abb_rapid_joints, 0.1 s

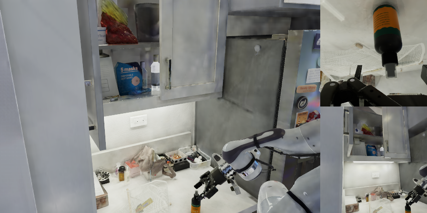R joints 37 -45 -69 -170 13 157 -94, 383 -14 114, 41 59 -69, -81 59 2, 88. Camera -325 714 851, 77 -56 -30, -59 -81 0
MoveAbsJ [36.7,-44.8,-69.4,-169.6,12.5,156.7,-94.1], vmax, fine, tool0;
g_MoveTo 88.0;

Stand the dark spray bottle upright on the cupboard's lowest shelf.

MoveAbsJ [45.0,-42.2,-77.1,-170.5,13.8,165.1,-98.0], vmax, fine, tool0;
